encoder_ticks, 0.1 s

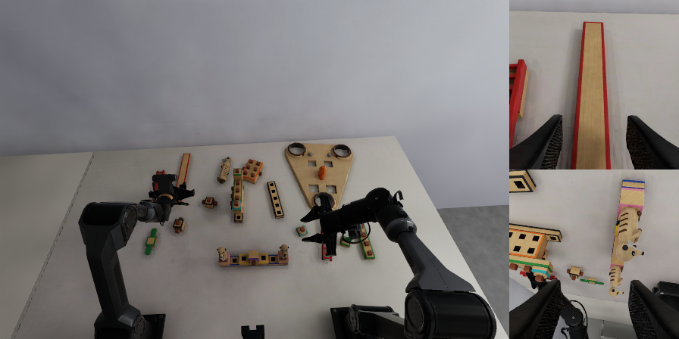R joints -5 76 -45 45 66 65, 227 -177 184, 15 64 -75, -99 4 -16, 50. L joints -5 125 -54 -3 -33 -1, 499 269 47, 85 -4 -52, -3 -100 2, 48. Camera -96 -35 887, 62 0 -79, -3 -100 -3
1991,2909,1538,2560,2796,2783,50,1989,3465,1439,2013,1676,2035,48

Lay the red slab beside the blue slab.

1991,2909,1538,2560,2796,2783,50,1994,3481,1413,2012,1672,2045,48
